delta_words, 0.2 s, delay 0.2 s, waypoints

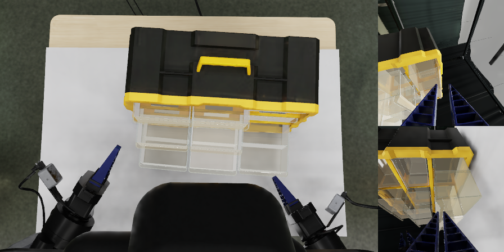R 210 1134 48, -46 10 88, 6 99 -8, 10. L -150 950 99, 49 -28 83, -2 -95 -31, 22. Camera 1233, 0 99 16, 100 0 0

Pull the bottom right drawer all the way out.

R up 2 near 6 tipaway 0 open 12 L up 1 near 1 tipaway 0 open 1
